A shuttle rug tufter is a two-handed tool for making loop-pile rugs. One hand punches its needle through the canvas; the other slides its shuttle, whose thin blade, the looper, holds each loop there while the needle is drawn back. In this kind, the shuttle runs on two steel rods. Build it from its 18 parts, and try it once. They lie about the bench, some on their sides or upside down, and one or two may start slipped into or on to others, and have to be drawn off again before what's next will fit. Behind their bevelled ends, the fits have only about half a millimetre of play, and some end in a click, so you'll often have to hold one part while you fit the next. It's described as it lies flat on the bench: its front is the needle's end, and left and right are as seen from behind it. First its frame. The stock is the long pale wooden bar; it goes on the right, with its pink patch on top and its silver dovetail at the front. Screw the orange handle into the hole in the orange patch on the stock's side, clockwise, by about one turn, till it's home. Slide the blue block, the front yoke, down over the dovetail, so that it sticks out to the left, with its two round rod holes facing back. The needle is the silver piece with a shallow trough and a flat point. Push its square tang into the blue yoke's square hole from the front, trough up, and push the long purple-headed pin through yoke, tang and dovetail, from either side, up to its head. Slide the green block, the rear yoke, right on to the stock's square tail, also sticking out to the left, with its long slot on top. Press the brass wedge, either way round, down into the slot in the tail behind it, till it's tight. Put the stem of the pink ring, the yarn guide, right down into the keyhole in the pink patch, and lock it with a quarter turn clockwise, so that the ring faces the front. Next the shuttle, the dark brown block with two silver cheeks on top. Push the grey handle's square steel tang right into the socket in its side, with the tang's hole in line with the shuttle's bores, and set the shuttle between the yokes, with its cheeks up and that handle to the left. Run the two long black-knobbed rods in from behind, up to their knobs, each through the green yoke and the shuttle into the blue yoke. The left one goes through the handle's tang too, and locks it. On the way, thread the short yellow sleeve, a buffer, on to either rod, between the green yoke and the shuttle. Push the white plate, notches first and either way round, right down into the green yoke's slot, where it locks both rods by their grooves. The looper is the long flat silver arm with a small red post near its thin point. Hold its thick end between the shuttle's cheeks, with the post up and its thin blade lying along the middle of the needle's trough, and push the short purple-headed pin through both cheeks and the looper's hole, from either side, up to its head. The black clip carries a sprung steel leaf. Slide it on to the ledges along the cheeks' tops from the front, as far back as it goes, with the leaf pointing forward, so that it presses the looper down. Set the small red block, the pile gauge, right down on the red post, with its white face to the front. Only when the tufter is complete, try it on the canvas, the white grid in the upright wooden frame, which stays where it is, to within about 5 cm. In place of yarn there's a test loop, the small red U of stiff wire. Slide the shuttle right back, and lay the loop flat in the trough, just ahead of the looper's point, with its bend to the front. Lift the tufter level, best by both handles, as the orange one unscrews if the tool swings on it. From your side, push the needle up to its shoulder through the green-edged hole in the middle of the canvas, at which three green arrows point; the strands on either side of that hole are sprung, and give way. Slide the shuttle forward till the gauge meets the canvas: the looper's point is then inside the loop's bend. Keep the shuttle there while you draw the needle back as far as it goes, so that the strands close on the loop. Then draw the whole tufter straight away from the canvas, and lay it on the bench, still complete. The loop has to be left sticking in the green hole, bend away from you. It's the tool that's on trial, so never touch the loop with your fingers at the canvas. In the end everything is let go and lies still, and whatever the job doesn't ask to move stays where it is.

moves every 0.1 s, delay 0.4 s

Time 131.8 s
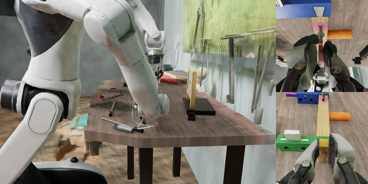C513 R521573506506519598600493496014e484494416 L523569544497595469600501494006e482448593

R499502499
R499502499
R499503499
R499503499
R499502499
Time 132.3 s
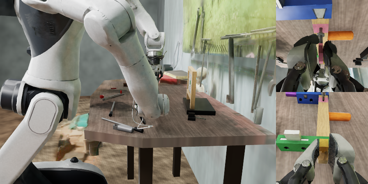C513 R521573506506519598600493496014e484494416 L523570544497595469600501494006e481451596

R499502499
R499502499
R499502499
R499502499
R499503499
R499503499
R499503499 L500503500
R499503499 L500506500
R499503499 L500505500
R499504499 L500505500501500499495e499509508
R499505499 L500506500e498511510
R499505499 L499505500
R499505498 L499502500
R499504498
R499504498
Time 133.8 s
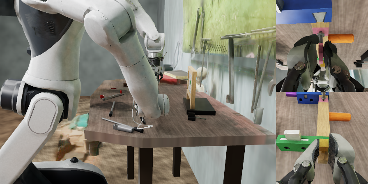C513 R521573506506519598600493496014e484494416 L523572544498595470600500494006e481453597

R499505498
R499505498
R499504498
R499504498
R499505498
R499505498
R499504498
R499504498
R499505498
R499505498
R499504498 L500501500500508500495
R499504498 L500501500500516500495
R499505498 L501501500501518500495
R499505498 L501501500501518500495
R499504498 L501501500500518501495
R499504498 L501501500500518501495
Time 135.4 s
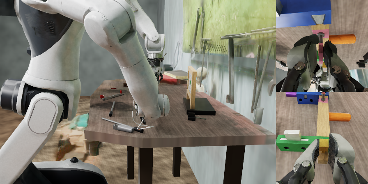C513 R521573506506519598600493496014e484494416 L523573544496595469599500486006e481455597

R499505498 L501501500500518500495
R499505498 L501501499501518500495e505500479
R499504498 L501501499501518500495e506499475
R499504498 L501501500501519500495
R499505498 L501501500500518500495
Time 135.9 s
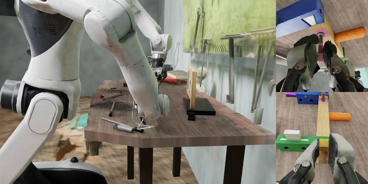C513 R521573506506519598600493496014e484494416 L523573544486595472589500454006e483458592

R499505498 L501501499500518500495
R499504498 L501501499501518500495
R499504498 L501501499501518500495e502503476
R499505498 L501501499500518500495
R499505498 L501501499501519500495
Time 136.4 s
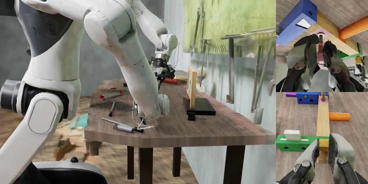C513 R521573506506519598600493496014e484494416 L523573544478595478569500427006e485459583

R499504498 L501501499501519500495
R499504498 L501501499500519500495
R499505498 L501501499500518500495
R499505498 L500501499501518500495
R499504498 L500501499501518500495
